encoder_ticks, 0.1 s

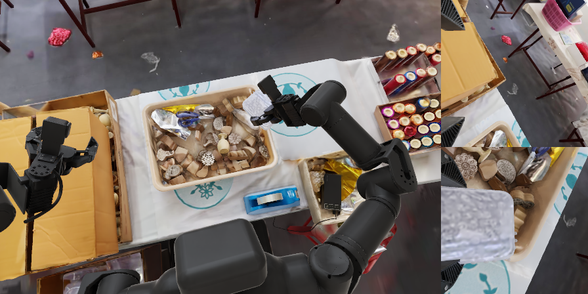R joints 124 -124 -132 -101 -84 74 -14, 526 -242 141, 39 24 -89, 53 -85 1, 90. L joints 38 94 73 -127 128 73 50, 443 347 406, 74 6 -67, -29 -87 -40, 107. Camera 142 -19 1119, 26 -4 -96, -16 -99 0
3454,633,549,904,1089,2886,1891,90,2483,3122,2881,601,3505,2875,2616,107

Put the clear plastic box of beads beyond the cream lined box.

3471,674,496,1009,1123,2884,1929,48,2483,3122,2881,601,3505,2875,2616,108
